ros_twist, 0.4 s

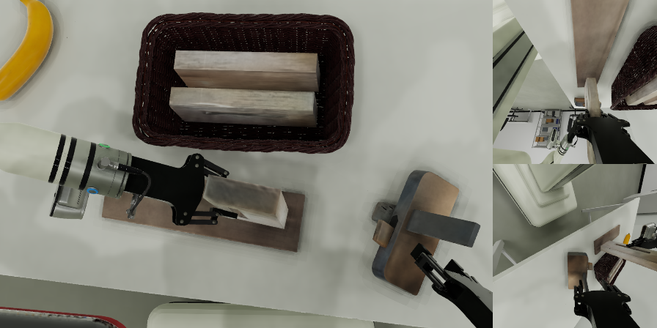R 167 -300 125, 60 41 -69, 26 71 65, 52. L 241 -47 131, -16 -84 -52, 98 -19 1, 28. Camera 134 -200 850, 21 17 -96, 3 -98 -17

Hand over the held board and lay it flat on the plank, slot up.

right_twist: {linear: {x: 0.012, y: 0.099, z: 0.045}, angular: {x: -0.13, y: -0.44, z: 0.38}}
right_gripper: {position: 0.052}
left_twist: {linear: {x: 0.019, y: 0.039, z: 0.051}, angular: {x: 0.35, y: -0.09, z: -0.23}}
left_gripper: {position: 0.000}
